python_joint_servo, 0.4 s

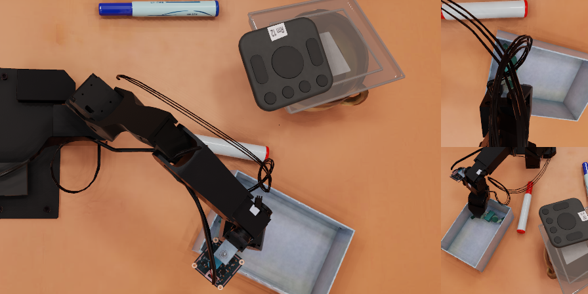R joints 133 30 -15 68 -61, 135 -123 49, 9 -10 -99, 96 -25 11, 23. Camera -23 -113 704, 21 12 -97, 98 -5 20
arm.servo_j([2.327, 0.520, -0.267, 1.190, -1.069])
arm.gripper.move(0.023)

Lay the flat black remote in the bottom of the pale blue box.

arm.servo_j([1.792, -0.450, 0.816, 0.323, -1.353])
arm.gripper.move(0.024)
